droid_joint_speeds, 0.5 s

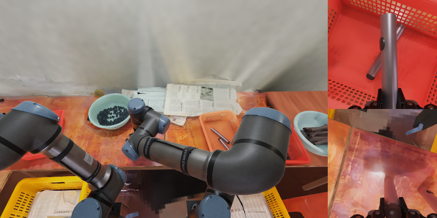R joints -34 -92 -117 -61 90 -142, 367 57 131, 1 0 -100, -31 95 0, 23. L joints -24 -117 -86 -73 81 123, 418 751 115, 10 -15 -98, -84 -54 0, 23. Camera -92 -52 964, 64 -1 -77, -2 -100 0

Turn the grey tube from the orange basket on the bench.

[0.00, 0.00, 0.00, 0.01, 0.00, -1.69, 1.00, 0.01, 0.04, 0.00, -0.02, -0.02, -0.17, 1.00]
